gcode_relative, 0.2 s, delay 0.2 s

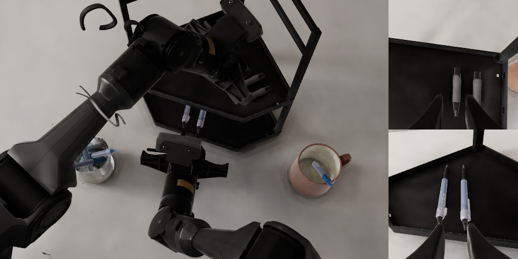R 359 19 55, 90 -3 -43, -4 -100 -1, 23. L 426 -57 240, 34 -48 -81, -79 -61 3, 23. Camera 3 -32 980, 38 5 -92, 12 -99 0

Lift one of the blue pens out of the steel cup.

T1 G91 G1 X-16.2 Y19.2 Z9.4 A-2.5 B0.6 C7.7 S23.0
T2 G91 G1 X-6.9 Y14.6 Z9.5 A-1.8 B1.9 C2.1 S22.8
